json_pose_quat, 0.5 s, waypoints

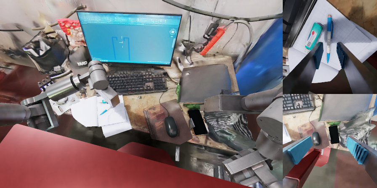R 332 -201 259, 34 8 -94, 21 -98 0, 74. L 344 261 53, 0 1 -100, -50 -86 -1, 29. Base. Head 15 60. Camera 55 20 724, 50 11 -86, 24 -97 1
{"right": {"position": [0.332, -0.201, 0.259], "rotation": [0.020, -0.979, -0.102, -0.176], "gripper": 0.074}, "left": {"position": [0.344, 0.261, 0.053], "rotation": [0.003, -0.965, 0.262, 0.003], "gripper": 0.029}, "base": [0.000, 0.000, 0.000], "head": [0.261, 1.048]}

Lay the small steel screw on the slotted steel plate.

{"right": {"position": [0.333, -0.201, 0.259], "rotation": [0.021, -0.978, -0.105, -0.179]}, "left": {"position": [0.360, 0.241, 0.078], "rotation": [-0.001, -0.976, 0.218, -0.010], "gripper": 0.035}, "base": [0.000, 0.000, -0.002], "head": [0.260, 1.047]}
